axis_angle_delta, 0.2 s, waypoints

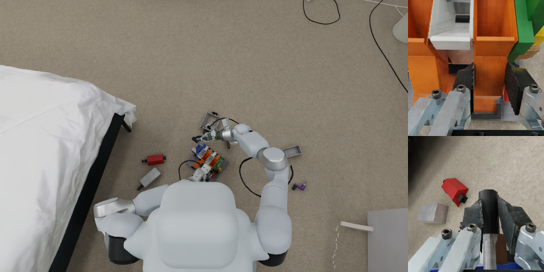R 521 45 128, 4 88 -48, 56 -41 -72, 19. L 353 -48 87, 53 -42 -73, -61 -79 1, 28. Camera 43 -14 1495, 34 0 -94, 1 -100 0

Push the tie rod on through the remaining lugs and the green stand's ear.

right position: -0.2 -0.2 -0.2; rotation: -0.79 0.57 0.23 0.4; gripper: 0.6
left position: 0.1 0.1 -0.1; rotation: 0.59 -0.28 0.76 0.4; gripper: 1.5
